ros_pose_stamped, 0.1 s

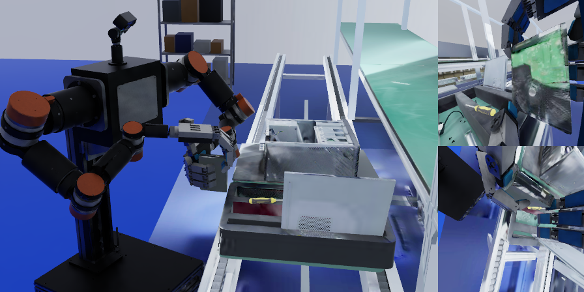R 482 -28 285, -2 6 -100, -100 -3 2, 79, tips -100 -48 146, -135 -162 144, -91 -155 141, -63 -171 138. L 498 31 194, 99 -6 -8, -3 -94 34, 54, tips -102 61 138, -107 128 140, -80 143 139, -51 156 134. Base. Head 26 43. Camera 1353 -1412 935, -48 81 -34, 86 51 0
right_pose: {position: {x: 0.4823, y: -0.0285, z: 0.2846}, orientation: {x: -0.716, y: 0.698, z: 0.027, w: 0.013}}
right_gripper: {position: 0.0792}
right_thumb: {thumb_x: -0.0998, thumb_y: -0.0477, thumb_z: 0.1455}
right_index: {index_x: -0.1346, index_y: -0.1616, index_z: 0.1440}
right_middle: {middle_x: -0.0910, middle_y: -0.1554, middle_z: 0.1411}
right_ring: {ring_x: -0.0634, ring_y: -0.1710, ring_z: 0.1382}
left_pose: {position: {x: 0.4981, y: 0.0307, z: 0.1943}, orientation: {x: 0.729, y: 0.106, z: 0.662, w: 0.138}}
left_gripper: {position: 0.0545}
left_thumb: {thumb_x: -0.1018, thumb_y: 0.0606, thumb_z: 0.1383}
left_index: {index_x: -0.1071, index_y: 0.1279, index_z: 0.1403}
left_middle: {middle_x: -0.0798, middle_y: 0.1433, middle_z: 0.1385}
left_ring: {ring_x: -0.0514, ring_y: 0.1564, ring_z: 0.1340}
base: {forward: 0.0000, left: 0.0000, turn_left: 0.000}
head: {pan: 0.449, tilt: 0.748}

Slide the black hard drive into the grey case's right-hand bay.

right_pose: {position: {x: 0.4803, y: -0.0239, z: 0.2819}, orientation: {x: -0.716, y: 0.696, z: 0.039, w: 0.027}}
right_gripper: {position: 0.0781}
right_thumb: {thumb_x: -0.0997, thumb_y: -0.0477, thumb_z: 0.1455}
right_index: {index_x: -0.1342, index_y: -0.1612, index_z: 0.1442}
right_middle: {middle_x: -0.0912, middle_y: -0.1557, middle_z: 0.1412}
right_ring: {ring_x: -0.0637, ring_y: -0.1717, ring_z: 0.1383}
left_pose: {position: {x: 0.4944, y: 0.0408, z: 0.1923}, orientation: {x: 0.742, y: 0.091, z: 0.654, w: 0.115}}
left_gripper: {position: 0.0536}
left_thumb: {thumb_x: -0.1011, thumb_y: 0.0609, thumb_z: 0.1381}
left_index: {index_x: -0.1070, index_y: 0.1278, index_z: 0.1403}
left_middle: {middle_x: -0.0799, middle_y: 0.1435, middle_z: 0.1386}
left_ring: {ring_x: -0.0511, ring_y: 0.1558, ring_z: 0.1338}
base: {forward: -0.0002, left: -0.0001, turn_left: 0.000}
head: {pan: 0.448, tilt: 0.747}
